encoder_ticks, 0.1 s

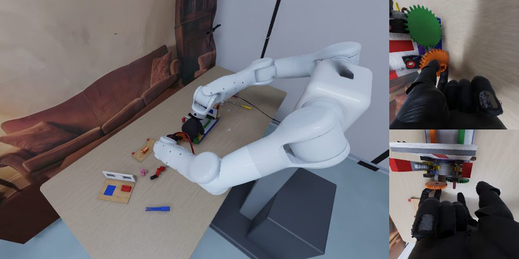R joints -25 -88 4 -65 -42 -28 48, 427 100 106, -36 -32 -88, -53 -70 47, 43, tips 1 -124 193, 2 -174 196, -6 -136 119, 4 -135 105, 26 -135 103. L joints 43 -56 -19 -49 -22 -4 -26, 524 132 41, -16 -97 -19, 72 2 -70, 17, tips 20 139 188, 21 167 185, -2 143 106, 14 142 90, 40 133 86. Camera 75 610 843, 39 -54 -75, -81 -59 0
1768,1044,2088,1310,1572,1733,2591,43,1,-124,193,2,-174,196,-6,-136,119,4,-135,105,26,-135,103,2533,1413,1832,1487,1793,2002,1751,17,20,139,188,21,167,185,-2,143,106,14,142,90,40,133,86

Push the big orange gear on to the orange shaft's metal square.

1768,1044,2088,1310,1572,1733,2591,45,2,-124,192,2,-174,196,-6,-136,119,4,-135,105,26,-135,103,2533,1410,1833,1487,1796,2005,1755,0,20,139,188,21,167,185,-2,143,106,14,142,90,39,133,86
